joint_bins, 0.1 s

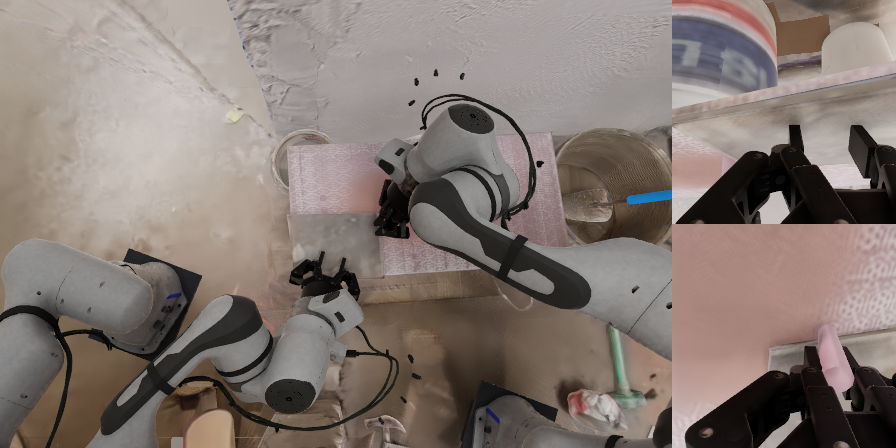R joints -5 22 59 -110 4 115 -63, 308 3 348, -39 14 -91, -86 -41 30, 19. L joints -2 -67 -83 -151 -39 137 -56, 204 76 337, 66 3 -75, -6 100 -1, 42. Camera 120 71 1242, 18 3 -98, 34 -94 4

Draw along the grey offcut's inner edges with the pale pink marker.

130 131 126 133 126 126 129 1 128 128 128 128 128 128 128 121
